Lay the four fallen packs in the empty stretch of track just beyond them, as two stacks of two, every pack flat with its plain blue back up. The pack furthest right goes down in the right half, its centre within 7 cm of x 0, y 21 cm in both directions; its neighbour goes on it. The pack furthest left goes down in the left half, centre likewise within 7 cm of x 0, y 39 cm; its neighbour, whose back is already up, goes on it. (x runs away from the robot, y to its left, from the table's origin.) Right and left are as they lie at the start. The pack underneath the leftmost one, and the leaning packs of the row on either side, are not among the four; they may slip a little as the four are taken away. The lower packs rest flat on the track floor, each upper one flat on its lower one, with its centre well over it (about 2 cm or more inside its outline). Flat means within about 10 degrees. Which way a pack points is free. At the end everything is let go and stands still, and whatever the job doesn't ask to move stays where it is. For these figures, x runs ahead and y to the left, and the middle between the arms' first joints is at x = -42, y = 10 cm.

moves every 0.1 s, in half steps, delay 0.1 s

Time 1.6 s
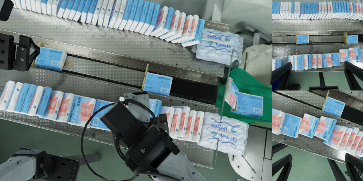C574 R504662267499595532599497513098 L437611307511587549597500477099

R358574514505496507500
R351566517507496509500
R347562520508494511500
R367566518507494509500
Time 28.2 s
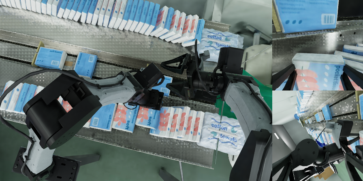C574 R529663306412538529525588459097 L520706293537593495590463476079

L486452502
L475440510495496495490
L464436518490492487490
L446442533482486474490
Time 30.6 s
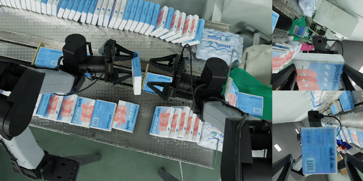C574 R516660307406511533495590456097 L505664316599514504511410543079

R498512490 L495512497
R498514490 L495514497
R498514490 L495514497
R499508494 L497508496
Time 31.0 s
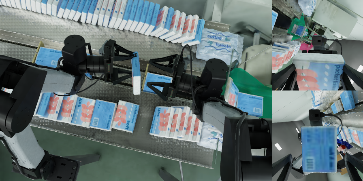C574 R516661306406510532494589456097 L505665316599512503510411544079

L499502496
hold
hold
hold
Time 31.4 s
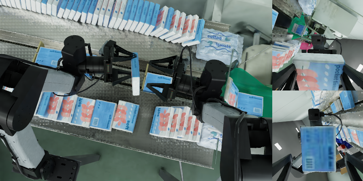C574 R516661306406510532494590456097 L505665315599512502510411544079

hold
R493500509
R486498516499500496500
R469498519501496494500
R457494525503494491500
R455494523505496493500
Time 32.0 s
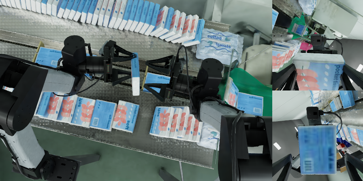C574 R512661306405510529497589456097 L505665315599512502510411544079

R458498519505500495500
R472506512503504495500
R482504513501506496500
R492500515502508498472
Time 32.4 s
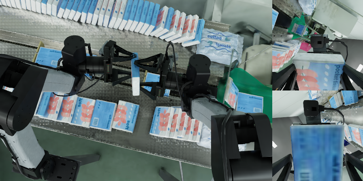C574 R505661306404512525500590457097 L505665315599512502510411544078

R500498514502508498472
R502498514502508498485
R502496514504508497491
R502496514504508497491
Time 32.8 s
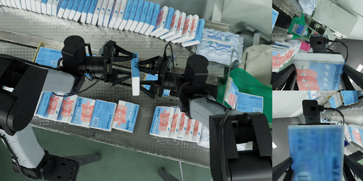C574 R504662306404512525500590456080 L504665315599512502510411544078

R502496514504506497491
R502496512502506498490 L500502500500498502521
R502496512502506500490 L500502500500498502521
R502494510 L500500500500500502515
R501492504 L500496502
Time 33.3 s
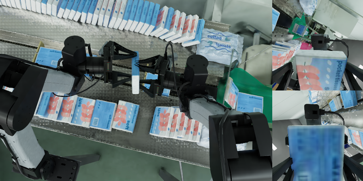C574 R505662308405513529499590457080 L504666315599513502510411545098

R500496498 L501494504
R500496498 L501492504
R505496495502496500490 L494492503
R509498491500494502490 L488492504
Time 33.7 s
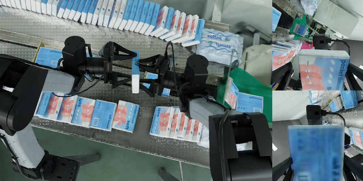C574 R505662308405513529499590456080 L504667315599513502511411545098

R519500491502494500490 L470490501
R523502492501492496490 L451490499
R526508500502494490490 L442490491502502502500
R521508505503494483490 L446492480505506505500
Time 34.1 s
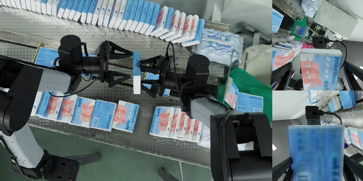C574 R506663308405515528501590456080 L500667316599514505511411545098

R511512506504492475490 L463492469510510511500
R507516505503492469490 L474498464512512514500
R507524509504494459490 L482504460513512520500
R507534509503496451490 L482508462516512524500
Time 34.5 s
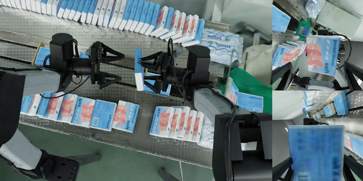C574 R508666312407526527514591460080 L494667312598522502519410540098

R508544511501496443490 L478510463521510531500
R505554509500494435490 L474512460524510539500
R506564511499492429490 L470518450529512546500
R510576511497494426490 L467520444533514554500
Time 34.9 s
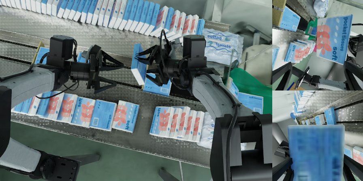C574 R508668318416546529536587466080 L491668308594535501533411531098

R507590507492494424490 L465524441533514558500
R505594503492496422490 L464528437534516562500
R493592505494496422490 L459534433532514562500
R485586508496498422490 L453542432530512564500
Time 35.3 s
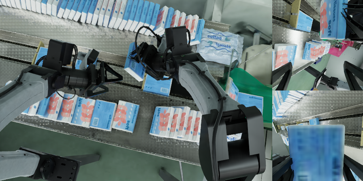C574 R505678323439574529568568471080 L486669299579561504560421508098

R478584512496498422490 L449542435530510564500
R478582514498500421490 L450540441532510566500
R484582513498502421490 L449536447534508566500
R489580510498502419490 L448536449534506566500
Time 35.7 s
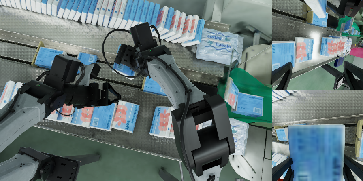C574 R497686327462587530585546475080 L482673289562578510579439491098

R495580509498502423490 L445534456532504562500
R501578506497504426490 L444532462532502560500
R516580496494504438490 L450526475526496549500
R529580489492506451490 L455520485520492537500
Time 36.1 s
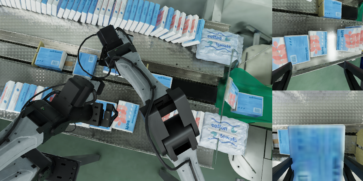C574 R487698333493593535596516479080 L477677279538590521591468473098

R541568479490506463490 L465512499512490524500
R538552482490506475490 L472508504506488515500
R534530487493506483490 L481504505504490510500
R527516490494504487490 L486502504503492506500
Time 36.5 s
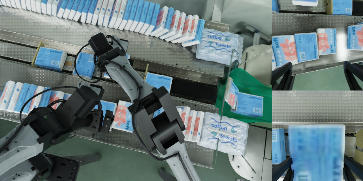C574 R489706331503594534598504478080 L473678279529592526594478473098

R525512490494504489490 L490502504503494504500
R522512488495504491490 L492502501500494502500
R522512488493504491490 L494502501
R522512488493504491490 L496502499
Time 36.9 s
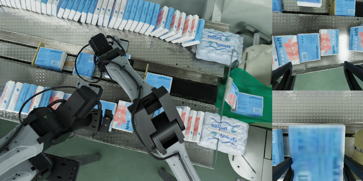C574 R489706331504594534598504478080 L473678279527592527595480475098

R520512487493504491490
R517510489495502493490
R511508494495502497490
R506504497
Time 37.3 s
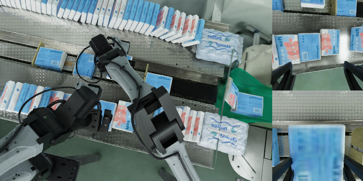C574 R491707330507594532597500477080 L472678279526593527595480476098

R504502499
hold
hold
hold
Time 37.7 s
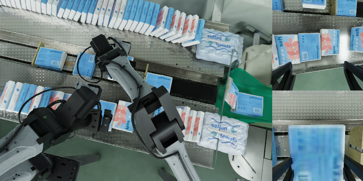C574 R492707329508595531597499477080 L472678279526593527595480476098

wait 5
R499504504
R499508506499500504490
R503526506
R506544501497498505490
R504560497
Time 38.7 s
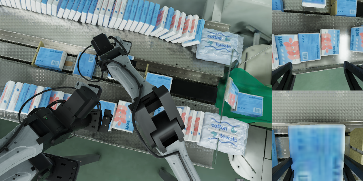C574 R492708331508595531597500476080 L472678279526593527595480476098

R499568494
R496572490
R498572488
R496560490
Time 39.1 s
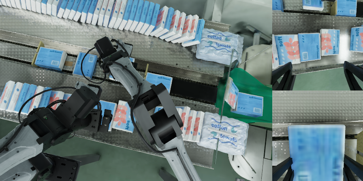C574 R493717331507595531597501475080 L472678279526593527595480476098

R497548492
R495536495
R493526497
R493516497500496502519
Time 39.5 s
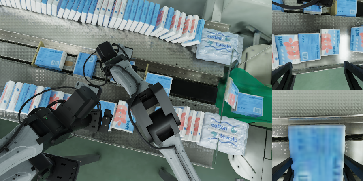C574 R493723331507595530597500475080 L472678279526593527595480476098

R494510499500496502519
R492506499500496502513
R493506497
R493506497
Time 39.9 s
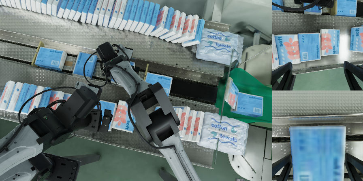C574 R493723331507595530597501476097 L472678279526593527595480476098

R495506497
R495498493
R494490489498496498500
R496464488
R500440490
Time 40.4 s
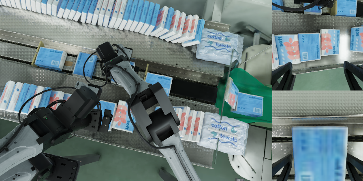C574 R492723331506595530597501477097 L472678279526593527595480476098

R500410490
R497378496
R498356500503500508500
R500350500506500513500
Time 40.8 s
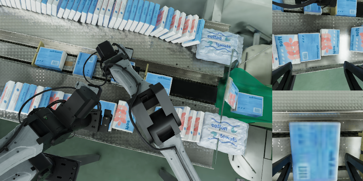C574 R493718329508596527597499477097 L472678279526593527595480476098

R518364487504504528500
R536386470498504539500
R555400465496506551500
R555402473500508563500
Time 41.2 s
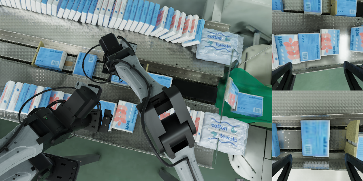C574 R497703325497597526596510475097 L472678279526593527595480476098

R547394475503508570500 L509504507498500502500
R535388476506504576500 L518508513497500505500
R527384476508502580500 L543520530490502512500
R528384471508502580500 L570520550488502516500
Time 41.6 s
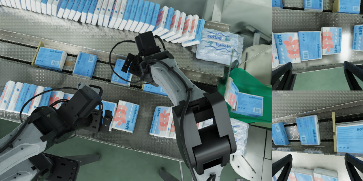C574 R511692319467591523585540465097 L472682278522595522596484477098

R529386465506502580500 L596522572489502518500
R531386463506500580500 L605526579487502520500
R532386461506500580500 L599536578487500522500
R534384456506500580500 L588542569484500527500
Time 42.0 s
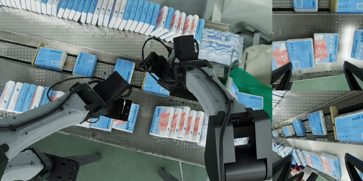C574 R519682314442577526566563459097 L487687288513598513596490475098

R531386455508498576500 L558552546486500524500
R529388455507498572500 L533558527487500522500
R516402461509496559500 L503552508493500517500
R505416465509494547500 L494542501496500513500
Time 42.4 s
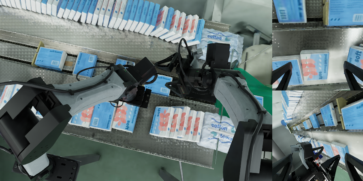C574 R529671309420551530535582455097 L499697296504600505597497475098

R493434471507492533500 L494522503499500508500
R486446478507492521500 L497512507501500506500
R487456482506492513500 L497510507501500506500
R487462484507494509500 L497510505501500506500
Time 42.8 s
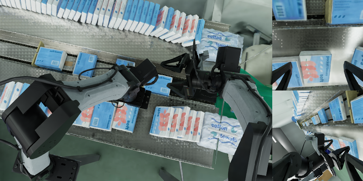C574 R530667307414542530527585456097 L499698296503600504597498475098

R492464485507496509500 L497508507503500506500
R492464487507496507500 L497508507503500506500
R492468489505496505500 L497506507
R495480493 L501502506
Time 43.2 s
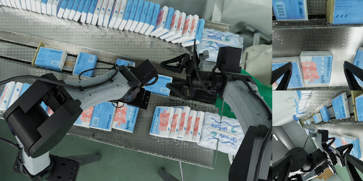C574 R529663306413539529526587459097 L498699296501600504597500475098

R497494494 L501498504
hold
hold
hold
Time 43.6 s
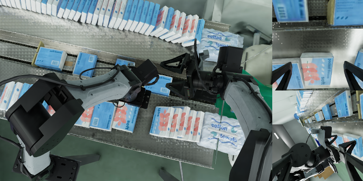C574 R528663306412538529525588459097 L498699296501600505597500475098

hold
L499510496
L497522496
L497538496
L495554495
L493560491
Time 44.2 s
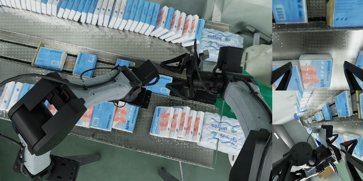C574 R528663306412539529525588458097 L499703297501600506597500475098

L493558491
L496536486
L501516482503502495500
L499506478
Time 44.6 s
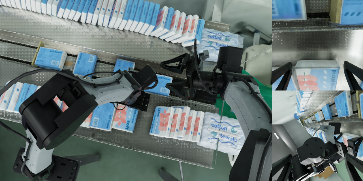C574 R528663306412539529525588458097 L498709295500600505597501475098

L496502476
L496498486502498498495
L496498490500498498495
L497494494500498498474
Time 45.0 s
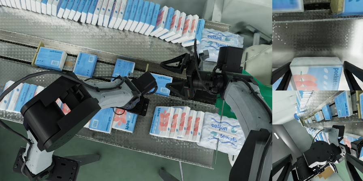C574 R528663306412539529525588458097 L497711292500600504597501474094

L497494496500498498477
L497494496500500498487
L497494496500500498493
L497494496500500498493
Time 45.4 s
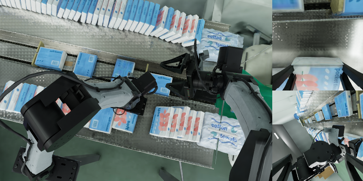C574 R528663306412539529525588458097 L497711292500600504597501474078

L497494496500500498493
L497486496
L497478496
L500458498
L500440498
L501430504496496488490
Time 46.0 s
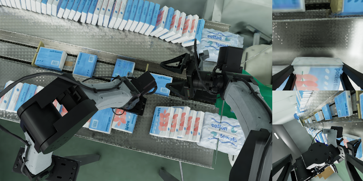C574 R528663306412539529525587458097 L497709292500600505597501474078

L504426510493492479490
L509430519484488464504
L508436525478482451500
L510444525475482441490
